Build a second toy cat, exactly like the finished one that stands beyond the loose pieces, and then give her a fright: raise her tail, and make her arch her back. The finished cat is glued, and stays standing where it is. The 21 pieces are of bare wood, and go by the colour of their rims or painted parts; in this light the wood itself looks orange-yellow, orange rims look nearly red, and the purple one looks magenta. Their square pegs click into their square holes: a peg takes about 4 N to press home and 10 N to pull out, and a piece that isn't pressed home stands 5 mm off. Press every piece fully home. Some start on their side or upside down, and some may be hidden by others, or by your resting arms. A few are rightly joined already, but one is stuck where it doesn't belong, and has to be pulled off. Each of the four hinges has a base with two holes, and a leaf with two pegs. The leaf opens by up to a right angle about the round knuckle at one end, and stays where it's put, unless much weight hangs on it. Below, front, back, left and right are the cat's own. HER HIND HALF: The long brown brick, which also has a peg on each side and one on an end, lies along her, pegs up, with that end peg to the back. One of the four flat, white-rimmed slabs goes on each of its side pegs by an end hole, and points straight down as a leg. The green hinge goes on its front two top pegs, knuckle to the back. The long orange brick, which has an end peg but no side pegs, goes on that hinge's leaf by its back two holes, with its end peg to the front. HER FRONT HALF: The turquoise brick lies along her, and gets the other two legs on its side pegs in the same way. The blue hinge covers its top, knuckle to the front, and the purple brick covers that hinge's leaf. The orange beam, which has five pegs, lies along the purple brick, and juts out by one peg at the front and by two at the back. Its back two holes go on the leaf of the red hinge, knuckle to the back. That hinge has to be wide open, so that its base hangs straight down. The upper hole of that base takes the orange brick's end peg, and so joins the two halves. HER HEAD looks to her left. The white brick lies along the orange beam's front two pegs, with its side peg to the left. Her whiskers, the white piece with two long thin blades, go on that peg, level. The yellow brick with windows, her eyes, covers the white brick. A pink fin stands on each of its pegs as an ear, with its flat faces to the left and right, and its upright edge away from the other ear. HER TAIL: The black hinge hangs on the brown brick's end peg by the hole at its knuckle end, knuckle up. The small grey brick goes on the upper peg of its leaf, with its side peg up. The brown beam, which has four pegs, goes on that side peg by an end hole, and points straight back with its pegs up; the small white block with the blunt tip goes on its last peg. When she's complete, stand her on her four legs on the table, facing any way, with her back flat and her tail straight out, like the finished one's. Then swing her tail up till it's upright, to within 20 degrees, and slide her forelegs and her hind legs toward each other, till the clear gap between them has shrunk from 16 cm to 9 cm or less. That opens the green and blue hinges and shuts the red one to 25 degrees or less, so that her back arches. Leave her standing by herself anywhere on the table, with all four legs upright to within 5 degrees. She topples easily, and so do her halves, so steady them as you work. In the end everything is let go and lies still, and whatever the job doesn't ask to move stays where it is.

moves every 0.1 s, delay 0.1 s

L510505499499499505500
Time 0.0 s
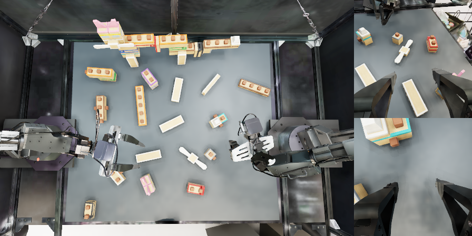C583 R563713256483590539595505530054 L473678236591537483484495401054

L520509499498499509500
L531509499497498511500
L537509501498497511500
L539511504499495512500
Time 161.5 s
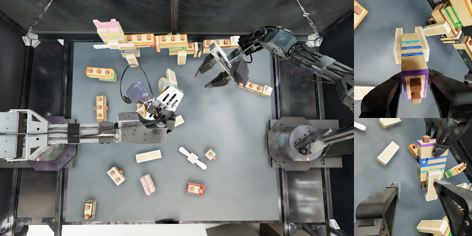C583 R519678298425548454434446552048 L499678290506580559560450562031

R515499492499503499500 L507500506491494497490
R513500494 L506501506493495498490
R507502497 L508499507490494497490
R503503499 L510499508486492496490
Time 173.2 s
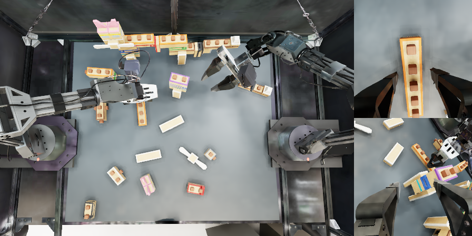C583 R523678296424548456435447554048 L472710293496599517600502509048

L499506503
L499506504
L499506504
L499507503
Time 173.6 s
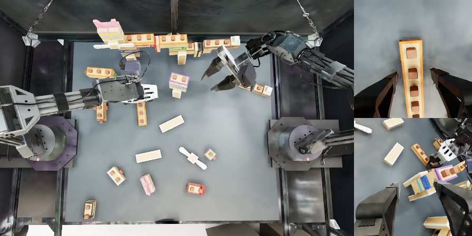C583 R523678296424548456435447554048 L472712294496599517600502509048

L499505502
L499502502
L499501502
hold
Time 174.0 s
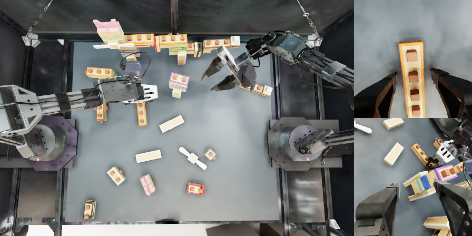C583 R523678296424548456435447554048 L472714294496599517600502508048

hold
hold
hold
hold
L500500500500500500460
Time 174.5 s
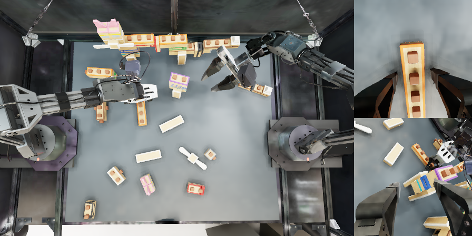C583 R523678296424548456435447554048 L471714294496599517600502509048

L500500500499500500460
L500500500500500500464
L501500500500500500469
L501500500500500500469
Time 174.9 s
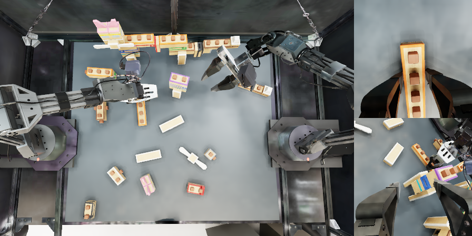C583 R523678296424548456435447554048 L471714294496599516600502509031

L501500500500500500469
L503492497500502500490
L504484495500505500490
L508477491500508499490
L513472488500509498490
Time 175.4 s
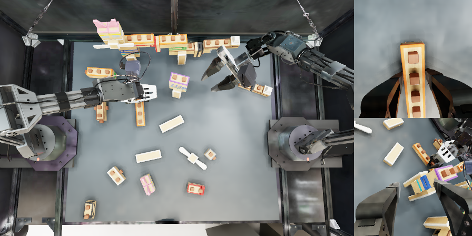C583 R523678296424548456435447554048 L470713294494599516600505506031

L517471483500512497490
L517472481500514497490
L519472478500517497490
L520473475500518497490
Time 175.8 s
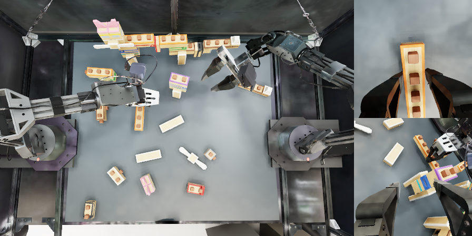C583 R523678296424548456435447554048 L473706288496599515599505491031

L522474472500520497490
L524475471500521497490
L527476471500521497490
L528478470500521497490
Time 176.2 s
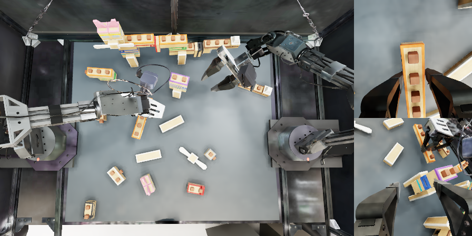C583 R523678296424548456435447554048 L478702279498599515595506470031

L531480469499522497490
L533484467499523498490
L534487467499522498490
L534488466500521498490
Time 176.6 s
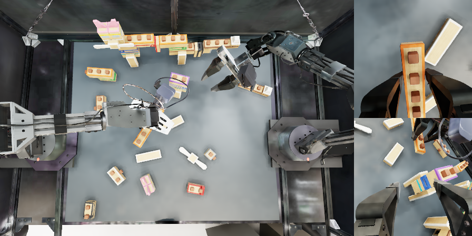C583 R523678296424548456435447554048 L487696267503599513582505443031

L526489476500514497490
L525490474500514498490
L529491472499517498490
L524492476499514498490
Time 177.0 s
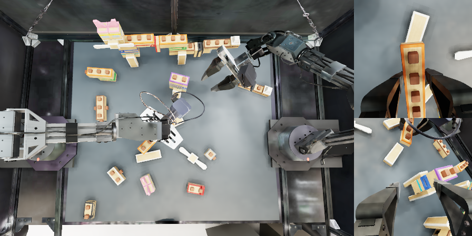C583 R523678296424548456435447554048 L495695258506599512569505427031

L525491471499515497490
L527490468499517497490
L523491472500514497490
L523491468500515497490
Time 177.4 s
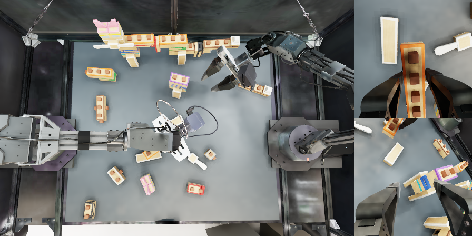C583 R523678296424548456435447554048 L502695250508599510554504416031

L525491465499517497490
L521491470499514497490
L520490466499515497490
L521490463499517497490
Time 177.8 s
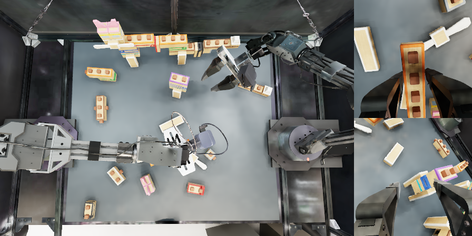C583 R523678296424548456435447554048 L508695240509599508538504408031

L518491468499514497490
L517490464499515496490
L518491462499517496490
L515490468499513496490
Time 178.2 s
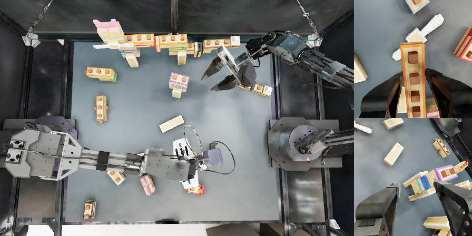C583 R523678296424548456435447554048 L512695230511599506521504402031

L513491464498514496490
L515491461498517496490
L512491471499512496490
L510492469499511497490
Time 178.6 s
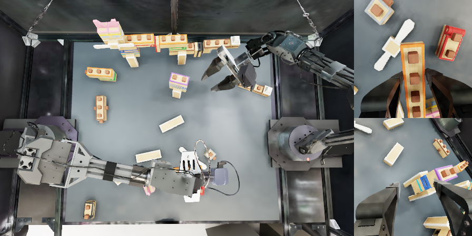C583 R523678296424548456435447554048 L515696219512599504503503400031

L510493470498512497490
L509492474498510496490
L507493475498509496490
L507494478498508496490
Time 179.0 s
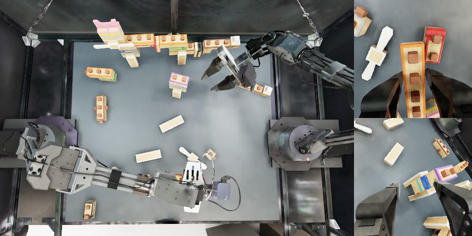C583 R523678296424548456435447554048 L516698212512599502491503400031

L507494479498507496490
L507492483498505496490
L507492485498504496490
L506492486498504496490
